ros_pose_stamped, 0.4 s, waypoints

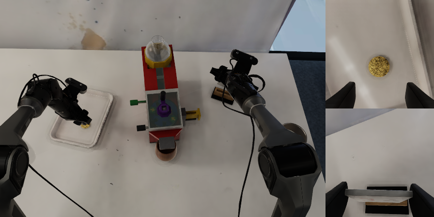R 546 -266 142, 69 -17 -70, -37 -92 -14, 66. L 403 276 79, 14 -10 -98, -48 -88 2, 56. Camera -5 -18 854, 50 0 -86, 2 -100 1
right_pose: {position: {x: 0.5461, y: -0.2655, z: 0.1419}, orientation: {x: 0.901, y: -0.203, z: 0.385, w: 0.007}}
right_gripper: {position: 0.0655}
left_pose: {position: {x: 0.4028, y: 0.2762, z: 0.0792}, orientation: {x: 0.966, y: -0.244, z: 0.082, w: 0.032}}
left_gripper: {position: 0.0556}

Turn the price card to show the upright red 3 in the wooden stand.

right_pose: {position: {x: 0.5496, y: -0.2703, z: 0.1117}, orientation: {x: 0.901, y: -0.204, z: 0.383, w: 0.015}}
right_gripper: {position: 0.0554}
left_pose: {position: {x: 0.4044, y: 0.2780, z: 0.0764}, orientation: {x: 0.966, y: -0.246, z: 0.078, w: 0.026}}
left_gripper: {position: 0.0563}
